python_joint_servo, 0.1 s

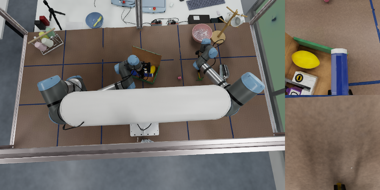R joints 60 -71 75 -109 142 12, 459 -563 20, -55 2 -84, -4 -100 0, 9. L joints -30 -136 -99 -93 -116 21, 390 -15 173, -2 -25 -97, -100 10 0, 30. Camera -148 13 1628, 24 0 -97, -5 -100 -1
right.servo_j([1.041, -1.236, 1.311, -1.899, 2.486, 0.208])
right.gripper.move(0.009)
left.servo_j([-0.518, -2.374, -1.720, -1.622, -2.024, 0.367])
left.gripper.move(0.030)

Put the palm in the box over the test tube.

right.servo_j([1.045, -1.236, 1.321, -1.912, 2.485, 0.203])
right.gripper.move(0.000)
left.gripper.move(0.000)
